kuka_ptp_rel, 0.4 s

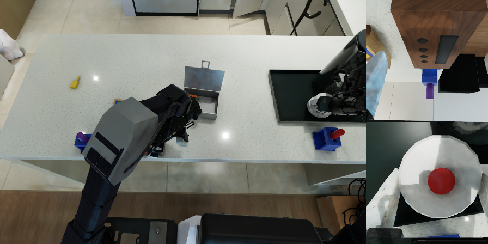R joints -13 123 -79 12 1 -4, 472 -419 50, 50 -8 -86, -13 -99 1, 74. L joints -36 129 -100 77 26 49, 297 189 69, 0 50 -87, -100 -1 0, 94. Camera 72 74 691, 43 2 -90, 4 -100 0

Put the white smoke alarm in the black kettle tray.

R: PTP_REL {A1 -0.03, A2 0.46, A3 0.90, A4 -1.30, A5 0.04, A6 -0.02}
R: GRIP(32.9)
L: GRIP(94.1)
